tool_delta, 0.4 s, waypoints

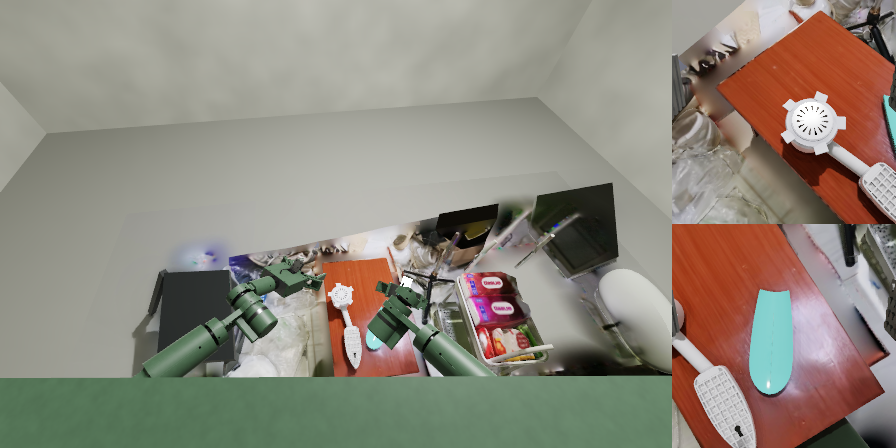R 215 900 407, 17 89 42, 92 2 -40, 85. L -71 856 480, 43 69 59, 81 0 -59, 85. Base. Camera 1261, 0 79 62, 100 0 0

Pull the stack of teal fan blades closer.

R459479509496496504500 L516547534491501509500
